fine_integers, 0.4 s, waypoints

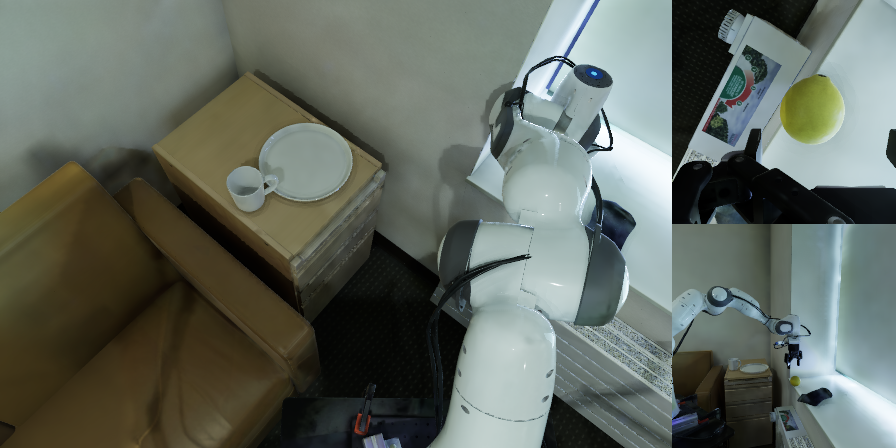R 669 -256 355, 0 1 -100, 99 -15 0, 88. Camera 52 188 1330, 45 1 -89, 2 -100 0
66908,-25620,35493,-23821,-20385,-50,8820

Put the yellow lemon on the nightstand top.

67002,-26904,27176,-23835,-20404,-41,8802
